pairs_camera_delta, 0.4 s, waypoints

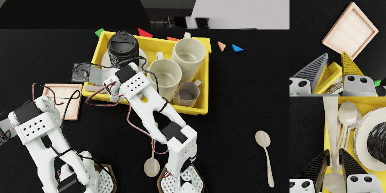R -79 -30 494, -27 13 95, 7 -98 16, 6. L -227 32 446, -22 12 97, -56 -83 -3, 14. Camera 559, 3 -42 -91

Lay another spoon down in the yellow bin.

R: position x=+2 y=-15 z=+63 rotation rx=-2.9 ry=+3.9 rz=+4.9 grip=-6 | L: position x=+0 y=+0 z=-1 grip=-1
